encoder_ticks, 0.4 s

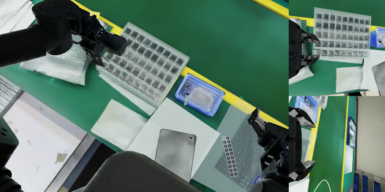R joints 12 -9 1 -123 -6 54 5, 458 -218 150, 80 14 -59, 17 -99 -1, 107. L joints -12 59 -38 -96 -13 21 -66, 362 345 65, -2 -23 -97, -100 -2 3, 46. Camera 148 44 899, 20 13 -97, 54 -84 0
2190,1946,2061,650,1976,2665,2105,107,1913,2719,1610,955,1903,2283,1298,46

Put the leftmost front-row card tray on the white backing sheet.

2190,1946,2061,650,1976,2665,2105,107,1903,2704,1562,902,1806,2385,1295,0
